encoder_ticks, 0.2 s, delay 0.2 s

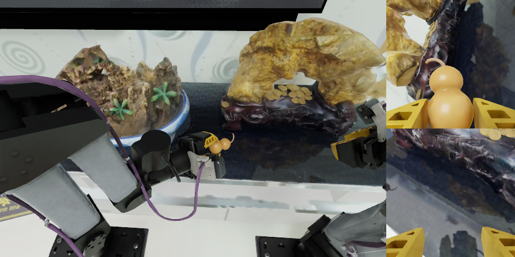R joints -53 80 49 -58 -49 -85, 230 -326 114, 60 46 -65, 56 -83 -7, 47. L joints -44 94 6 75 11 57, 224 -26 80, 56 -80 -22, -58 -19 -79, 34. Camera -84 -4 546, 62 6 -78, 7 -100 -3
1448,2960,2602,1383,1488,1083,47,1549,3119,2120,2900,2168,2696,34

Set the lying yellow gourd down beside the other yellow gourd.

1563,2912,2587,1323,1477,1145,47,1590,3156,2164,2943,2320,2809,27
